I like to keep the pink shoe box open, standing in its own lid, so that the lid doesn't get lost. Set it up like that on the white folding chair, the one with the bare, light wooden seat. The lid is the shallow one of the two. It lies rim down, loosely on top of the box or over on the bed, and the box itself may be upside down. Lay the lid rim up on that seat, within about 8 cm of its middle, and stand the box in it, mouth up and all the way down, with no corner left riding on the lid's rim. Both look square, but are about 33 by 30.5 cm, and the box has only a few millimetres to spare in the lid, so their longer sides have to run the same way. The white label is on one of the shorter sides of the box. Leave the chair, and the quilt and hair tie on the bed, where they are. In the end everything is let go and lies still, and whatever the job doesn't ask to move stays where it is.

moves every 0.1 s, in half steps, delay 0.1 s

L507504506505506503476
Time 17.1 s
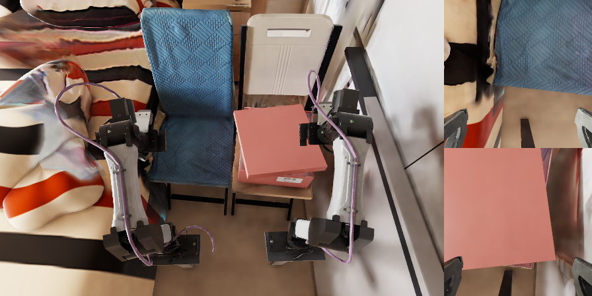C560 R574671359501588548600498501090 L436672356500589546600499503090

L514508513511512504476
L533518527526526511486
L547518542541538519500
L558516557554550523500
L559508571564554525500
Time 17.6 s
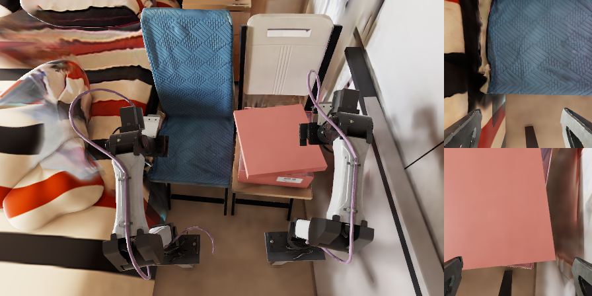C560 R574671359501588548600498501090 L442679357503585553599503490066

L561502582570556526500
L566498587572560527500
L570490588576562528500
L572484586578562526500
L577480583580564526500
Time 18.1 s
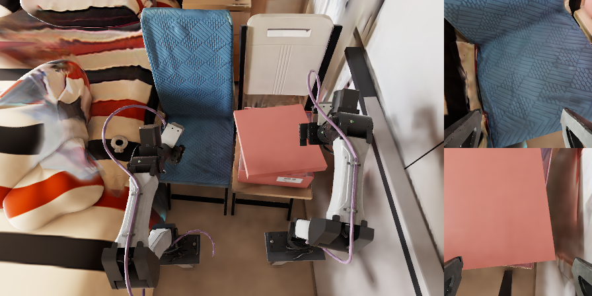C560 R574671359501588548600498501090 L453690367514566573589524461066

L579474581583564525500
L582472580583566525500
L583476576582566527500
L586472570582568527500
L587470565585568525500
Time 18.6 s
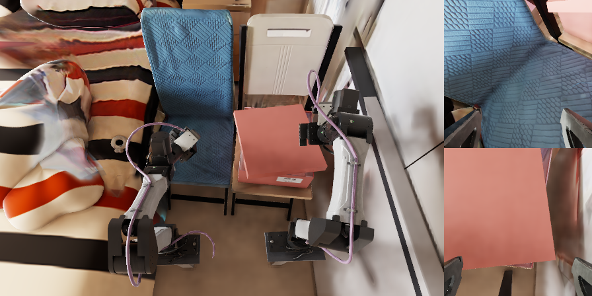C560 R574671359501588548600498501090 L465698380536542583566551445066

L588468559587570526500
L588470550587570526500
L589472545587570526500
L591466545587570524500
L589462547589570524500
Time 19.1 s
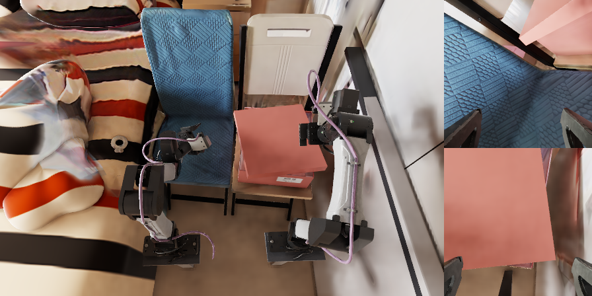C560 R574671359501588548600498501090 L479706392563521575536578448066

L588470540587570524500
L585486534583568525500
L584502527576566526500
L585522521563558523500
L584538519551548519500
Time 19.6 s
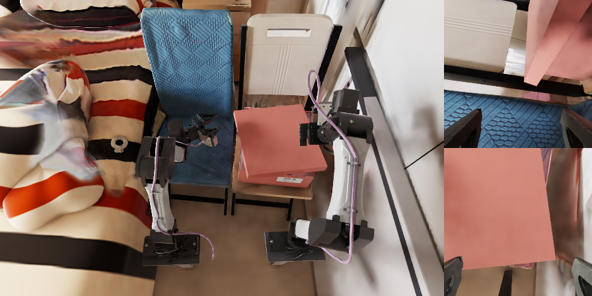C560 R574671359501588548600498501090 L494706404587503550509598480066

L572544508532534513500
L556544503519522508500
L533526497509512504500
L516512499508506502500
L508504500506504501500
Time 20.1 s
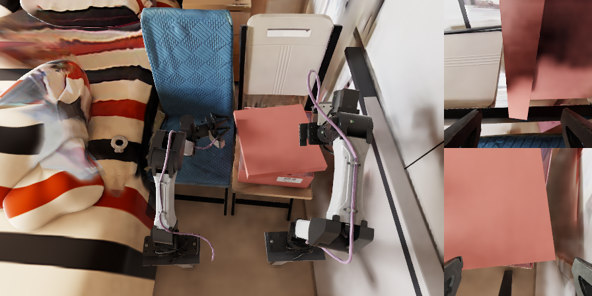C560 R574671359501588548600498501090 L505713406594502535500600495066

L506504501
L506506501
L506506501
L506506499
L505506497
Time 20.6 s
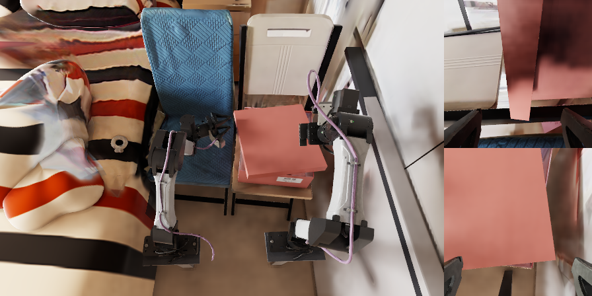C560 R574671359501588548600498501090 L505713407594501535500600497066

L503502496
hold
hold
hold
hold
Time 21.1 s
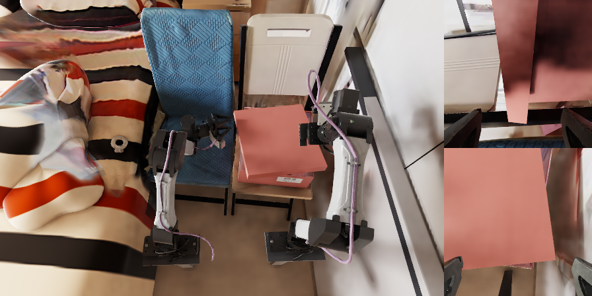C560 R574671359501588548600498501090 L505713406594501534500600497066

L517500506
L531498510
L538500512
L527504509
L518508512494494501500
L511510517494494501500
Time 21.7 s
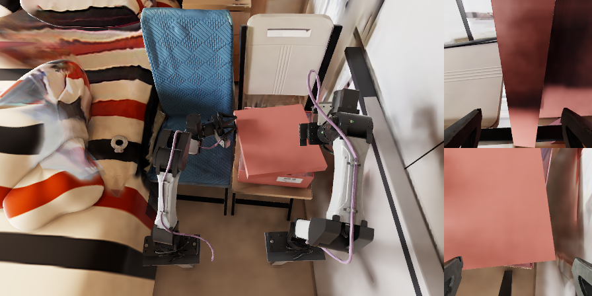C560 R574671359501588548600498501090 L512712406595500530500600500066

L513508517494492501500
L515508515494494501500
L516508513494494501500
L513508515494494501500
L511510515494494501500
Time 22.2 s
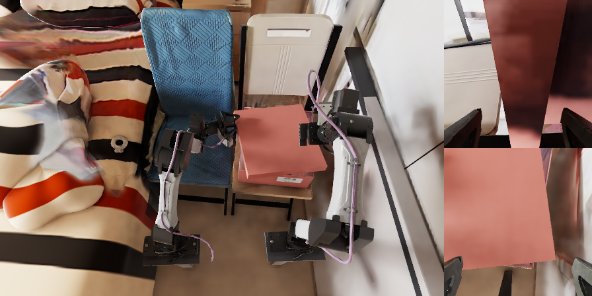C560 R574671359501588548600498501090 L515712407595500530500600500066

L506510511494494501500
L502510511494494501500
L498510510494492501500
L496508509494492501500
L496508509494494501500
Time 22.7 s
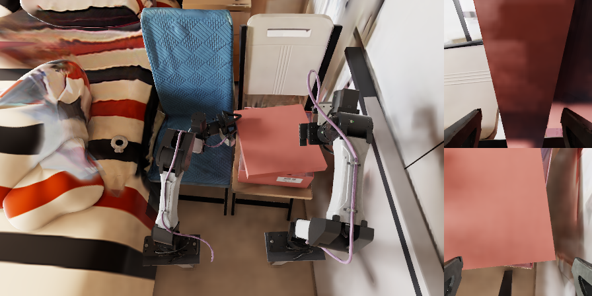C560 R574671359501588548600498501090 L517712408595500530500600500066

L496508507494494501500
L497508505494496501500
L499506504496496501500
L500504502
hold
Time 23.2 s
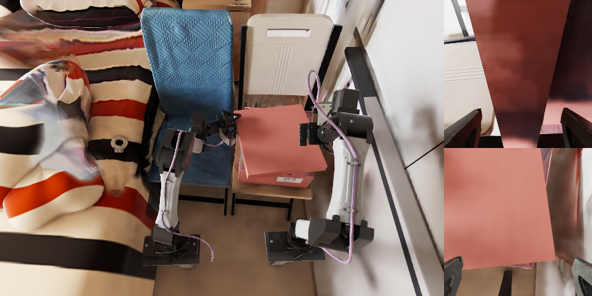C560 R574671359501588548600498501090 L516713409594501533500600498066

hold
hold
L500498498500502500460
L500498498500502500460
L500498498500502500460
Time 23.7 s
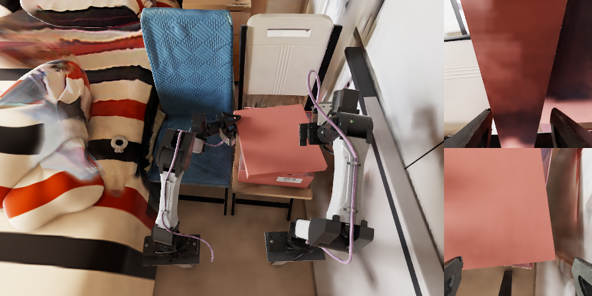C560 R574671359501588548600498501090 L516713409594501533500600498038

L500502498498502500472
L500504498498500500476
L498502498498500500479
L500502498498500500479
L500502498498500500479
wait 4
R491484492505502505460 L495488493495500497490
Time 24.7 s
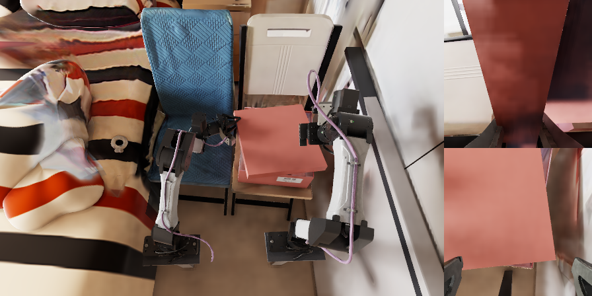C560 R574671359501588548600498501090 L516713409594501533500600498022

R482470486510504512460 L492476488491502496490
R464430468522508525478 L484450478480502490490
R445394450533510537500 L478424469468502485490
R429364437541514549500 L475406460459500480490
R423358427541514557500 L476394458456500475490
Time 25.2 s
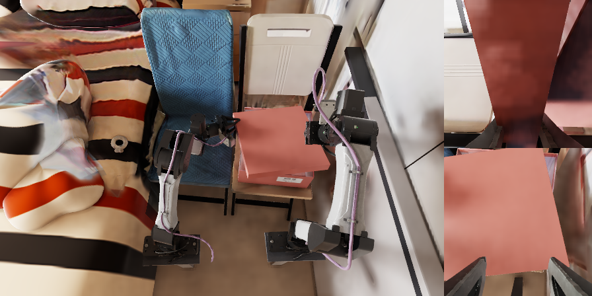C560 R569661356494582557600508499051 L515711405594502533503599486021

R422368431536512562500 L475400460455496472490
R423380437532510566500 L475414462449494471490
R427392448529508569500 L479432463443490468490
R430396455527506569500 L482438466442486466490
R435402470527504569500 L491438465442482462490
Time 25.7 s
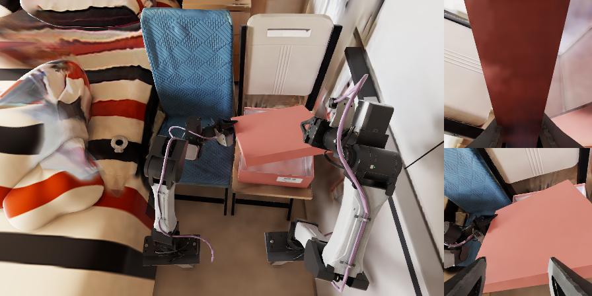C560 R556635345475558578591541499051 L512702395594502535516586451021

R440400486529500569500 L497432465445478460490
R445406507529496569500 L511424457448478455490
R448414526527492569500 L518416453451476451490
R453430552525488568500 L525412448456474446490
R456430567527486569500 L527410448461470443490
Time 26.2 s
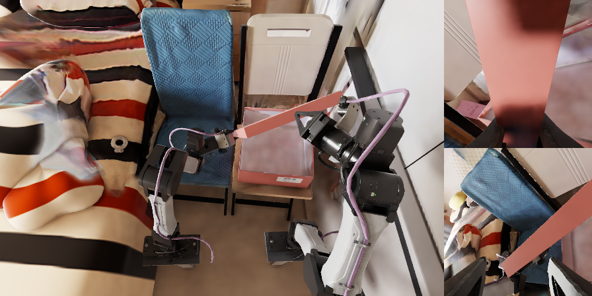C560 R546621342458531585568573507051 L514701384589504545537550422021

R461430574529486567500 L529406449465470440490
R462424576532486564500 L526402450470468439490
R469426561532488551500 L515402466482470445490
R477428544530490541500 L504402482493472454490
R488436520525494528500 L491408502505476464490
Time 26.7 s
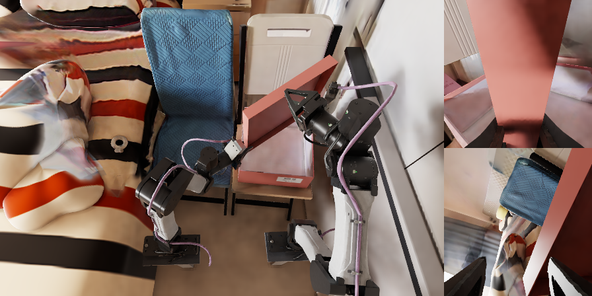C560 R540617357444507583536592517051 L524699369583502555555511417021

R493450507519496516500 L483416511514482472490
R495462495514498509500 L483420513519486477490
R495472493511498504500 L486424509522490482490
R495482493508498502500 L489422506524494482490
R497486493508498502500 L489424504526494485490
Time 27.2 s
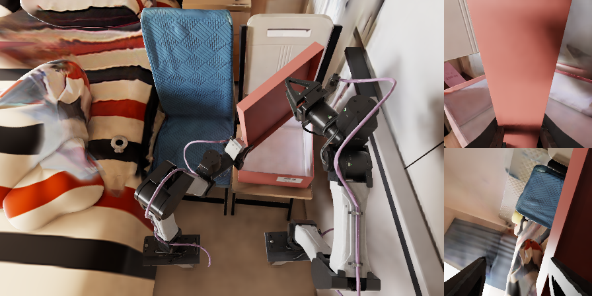C560 R539612361443496582527594523051 L523697370579500562562502422021

R497488493 L491426502526496485490
R497492495 L496438499523498488490
R498496498 L498456500516500491490
L500476500509500496490
L502488502
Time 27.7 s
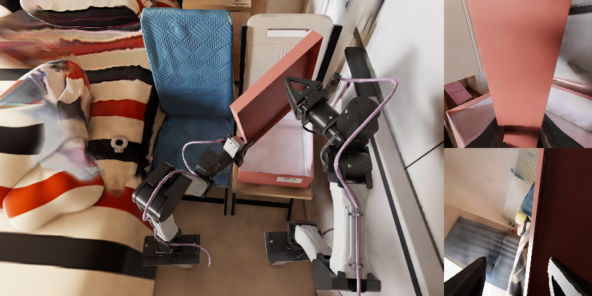C560 R539610360443493582526593526051 L523689370577489563563505423021

R502504500 L502494502
R502504500 L502498502
hold
hold
hold
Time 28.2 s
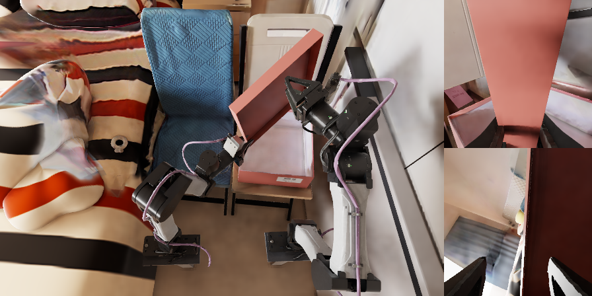C560 R538610360442493581526593526051 L523688370577488562563506423021

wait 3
R494506521496504501500
R488508538495506503500
R488508551493508505500
R498502540497510505500
R501496537499512504500
R498490530502510502500
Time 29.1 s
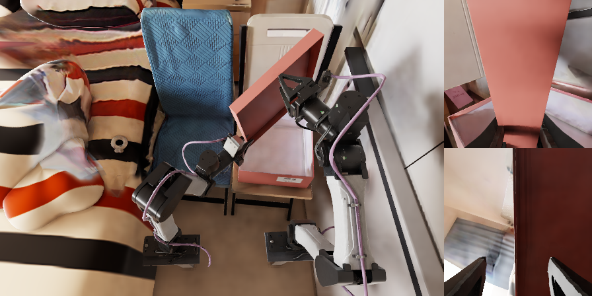C560 R536613365443496582525594522051 L523688370577488562563506423021

R492482521506506501500
R495482524506506501500
R495480524506506501500
R496476520506506501500
R495472515508504502500
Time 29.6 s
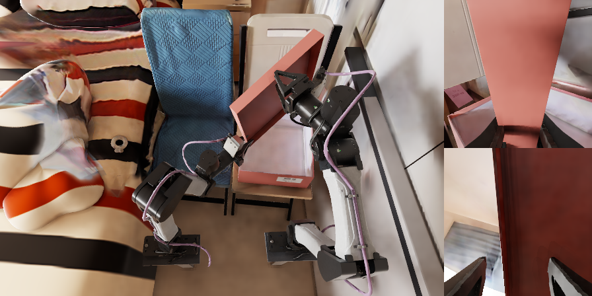C560 R534615370444498583525595519051 L523688370577488563563506423021

R495472513508504502500
R498474508508504502500
R499476506506504501500
R502474502508504502500
R502476502506502501500
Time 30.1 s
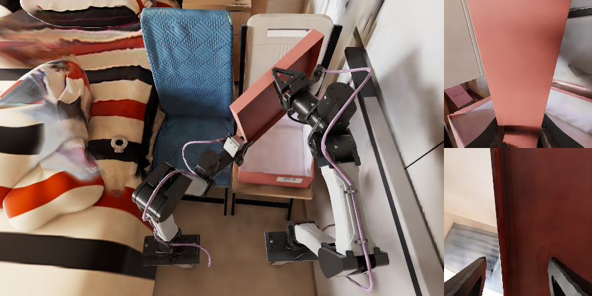C560 R533614372445497583525595520051 L523688370577488563563506423021

R502478500506502501500
R502478500506502501500
R502482500
R502488500
R500494502
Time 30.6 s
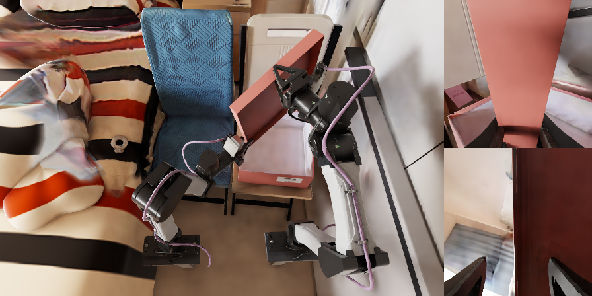C560 R533612372445495584525594522051 L523688370577488563563506423021

hold
R500500502500500500460
R500500500500500500460
R500500498500500500468
R500500500500500500488
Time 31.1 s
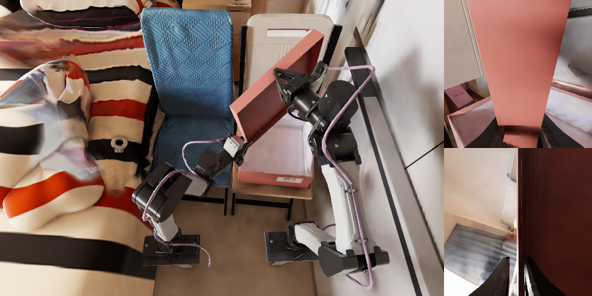C560 R533611372446495584524594522007 L523688370577488563563506423021

hold
hold
L500504500
L500504500
L500504500
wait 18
L500502500500500502523
L500504500500500502523
L500502498500500500518
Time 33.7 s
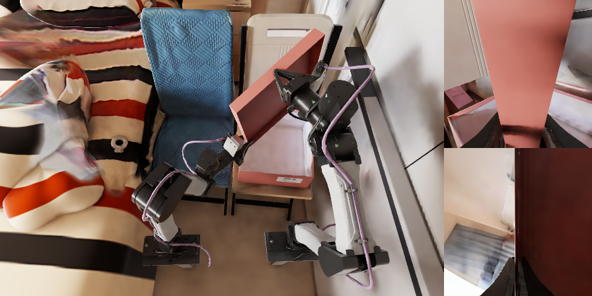C560 R533612372446495584524595522002 L523687370577488562563507423034

R500494498
R500490498507500497499
R500492498507500497499
R500492498507500497499 L491504492
R500492498507500497499 L483506484
R500492498507500495499 L463510470
R500492498507500495499 L447510459496498499500
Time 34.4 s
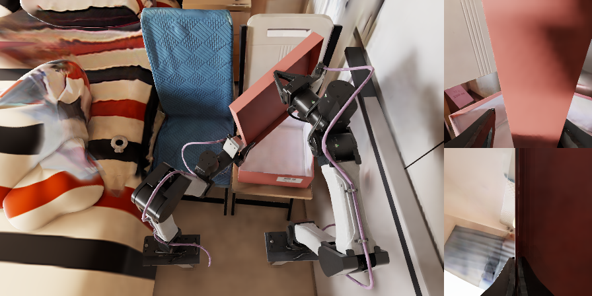C560 R533612372446496584524595520002 L522689369577489563563508423043

R496496491509496487499 L449510471487494503500
R493500484511492478499 L460514486478490508500
R487508475513488466499 L484528517460482514500
R484514466513484458499 L498558538442476523500
R486520460514482452499 L510574559429468530500
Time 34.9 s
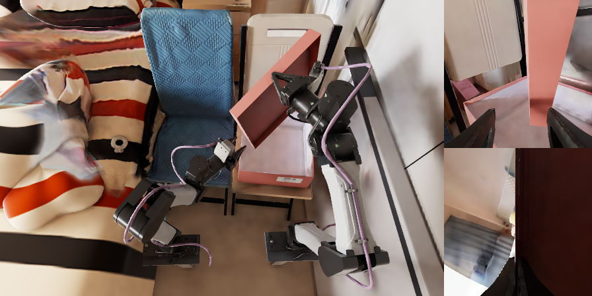C560 R531613371442498581533591526002 L514687366573495568568505427043

R487524454513480447499 L514576562424466532500
R487534454513478447499 L511582555421464535500
R487542454511478447499 L504590550421462537500
R491554455511478447499 L499600545418462541500
R493558456509478447499 L493606535418462543500
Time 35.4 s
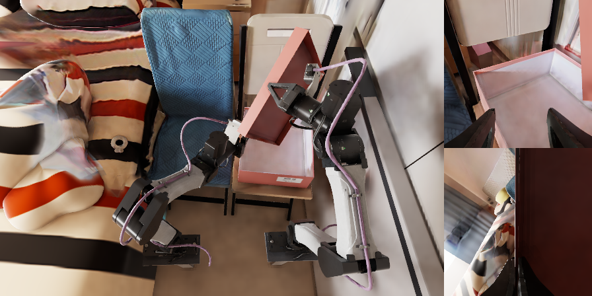C560 R528617364434509574554575539002 L518690379558530576581492441043

R495562454508478449499 L485602525418462543500
R495562454508476449499 L482594517420462541500
R497566453508476449499 L480590510422462541500
R499568453508476449499 L477588503422460541500
R501568455508476453499 L472586496425462540500
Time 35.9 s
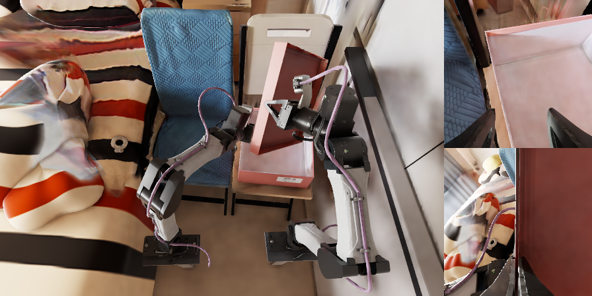C560 R527628357430526566568553551002 L521698390534569565593489464043

R503566456507476455499 L468584487427462540500
R504558462504480462499 L464574476438468536500
R502550468502484470499 L463564470449474532500
R503536476498490481499 L460550463462482525500
R501526484496494489499 L468538467474488519500
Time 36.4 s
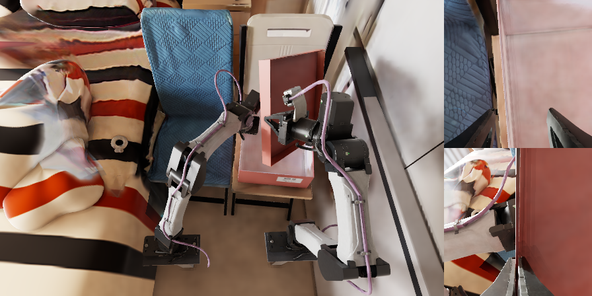C560 R528637352430538560572533562002 L521706394513589543598495482043

R502520488495498493499 L473530472483492515500
R502518492493498496499 L481524482487494512500
R502516492493500496499 L484522489490494508500
R502516492492500498499 L487520491492494509500
R501514494494500499499 L489518494494496507500
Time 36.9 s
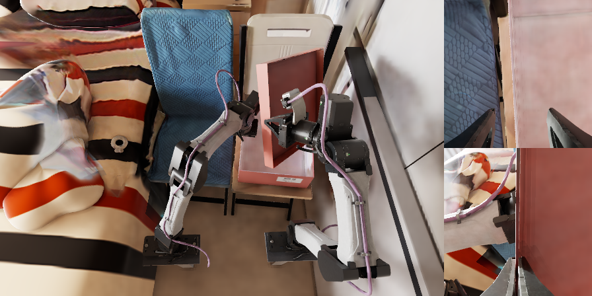C560 R528638351430541559571530563002 L519708391508593537599498485043

R502510498 L493514496497496505500
R500506498 L496506497
R500506500
hold
hold
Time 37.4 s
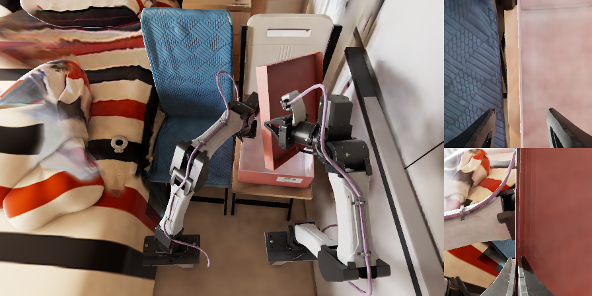C560 R528640350431542558572531563002 L517710390504593535599500487043

hold
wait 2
L500524502500500500491
L500542502500500500491
L500554500498500500494
L502540500
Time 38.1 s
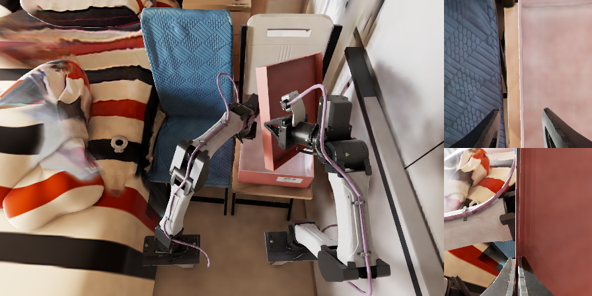C560 R528640350431543558572531562002 L517714390503594535599501487035

L507530506
L507526506
L504532503
L504530503
L504528503
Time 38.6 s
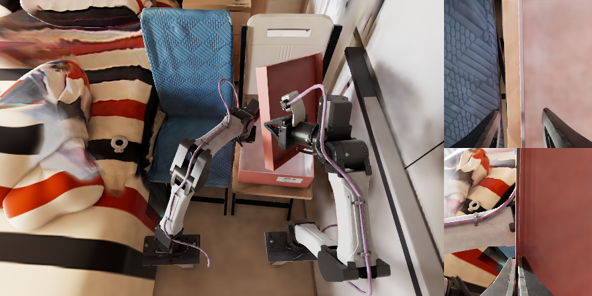C560 R528640350431543558572531562002 L517719390503594535599501487034

L504526503
L502526500
L502526500
L502520498
L500516498
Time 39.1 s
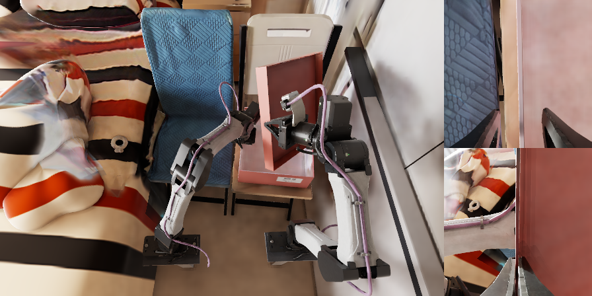C560 R528640350431542558572531562002 L518723390504594535599501487034

L500510498
L500508498
L500508498
L500508498
L500508498
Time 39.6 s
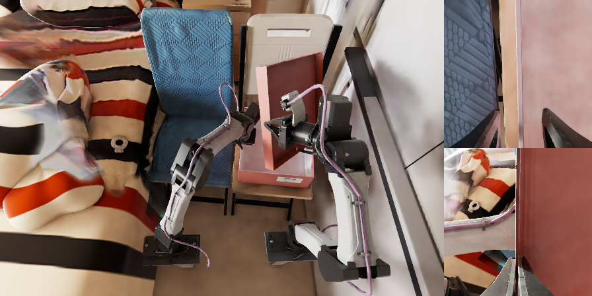C560 R528640350431542558572531563002 L518724390504593535599501487034

L500504498
hold
L500500498500500500465
L500500498500500500465
L500500498500500500485
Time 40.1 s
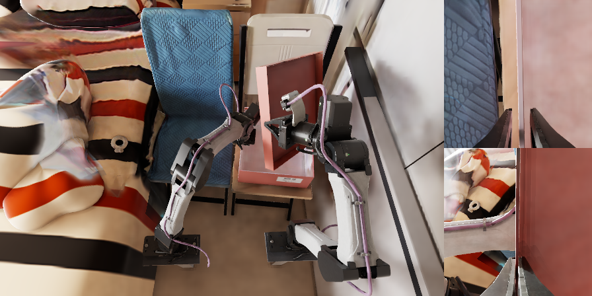C560 R528640350431542558572531563002 L518724390504594535599501487009

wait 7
R501508496501498496499 L495486493
R501516494502494492499 L491474486
R503538486501488484499 L467456481
R506554481503482476499 L442438474
R508576473502476470499 L406432479
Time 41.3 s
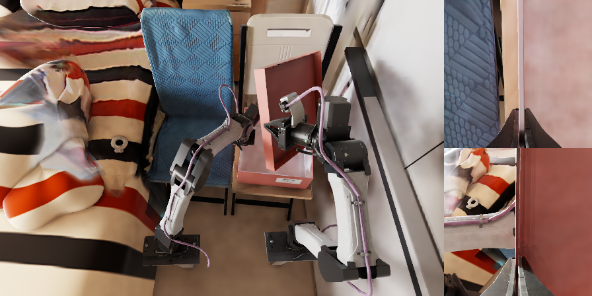C560 R528642350431544557571528565002 L516724389504594535599501488003

R511586467501472465499 L377430491
R510594463501468464499 L358438506503498496497
R512598462501466464499 L360442518507500493497
R514604462501464464499 L367446522510502492497
R518608463499462463499 L373448521512506490497
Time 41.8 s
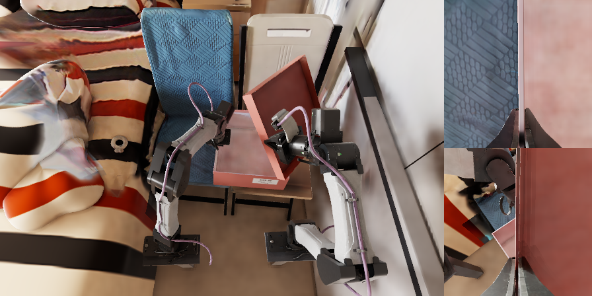C560 R530659345433558547564513575002 L488720386498595530600504492003

R521608466497462463499 L379446522514508491497
R525610468498464461499 L381446525515508489497
R528610471495464462499 L382444529517510489497
R530614473491466462499 L382444529517510489497
R533612476490468461499 L384444528517512489497
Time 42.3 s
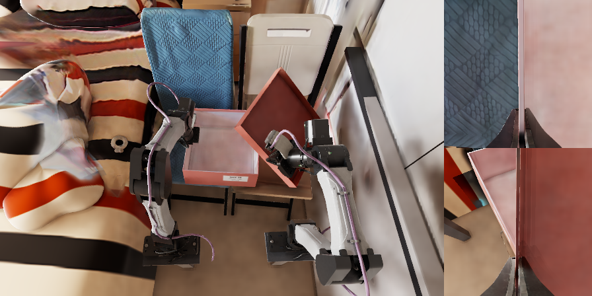C560 R534680341440572534549501587002 L458719387497596528600505495003

R535612479490470461499 L386442528517512489497
R538610481490470461499 L394440530518512489497
R537610487490470461499 L401438533518514489497
R536608491490472461499 L430444535518514489497
R534608493490474461499 L455456532515514489497
